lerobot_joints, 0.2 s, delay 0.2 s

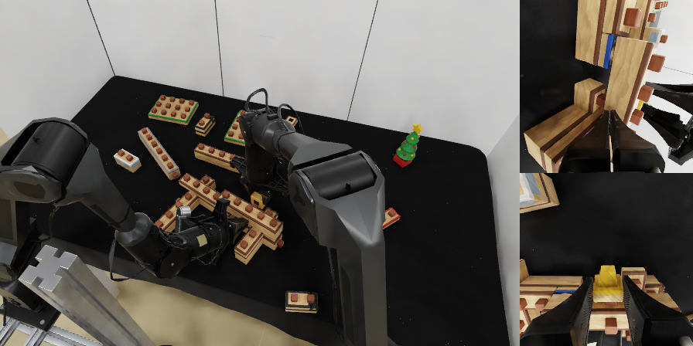R joints 42 121 -87 -2 60 57, 316 -41 83, 1 0 -100, -27 -96 -1, 31. L joints -75 118 -40 -57 -53 -88, 240 -23 66, 78 -38 -50, 54 2 84, 0. Camera -133 -193 736, 60 20 -77, 32 -95 0
{"right_j1.pos": 42.1, "right_j2.pos": 121.1, "right_j3.pos": -87.2, "right_j4.pos": -1.9, "right_j5.pos": 60.4, "right_j6.pos": 57.3, "right_grip.pos": 30, "left_j1.pos": -75.2, "left_j2.pos": 117.9, "left_j3.pos": -39.5, "left_j4.pos": -57.1, "left_j5.pos": -52.9, "left_j6.pos": -87.9, "left_grip.pos": 0}

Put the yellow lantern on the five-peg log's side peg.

{"right_j1.pos": 42.3, "right_j2.pos": 121.2, "right_j3.pos": -87.0, "right_j4.pos": -1.7, "right_j5.pos": 60.9, "right_j6.pos": 57.4, "right_grip.pos": 0, "left_j1.pos": -75.2, "left_j2.pos": 117.9, "left_j3.pos": -39.5, "left_j4.pos": -57.1, "left_j5.pos": -52.9, "left_j6.pos": -87.9, "left_grip.pos": 0}
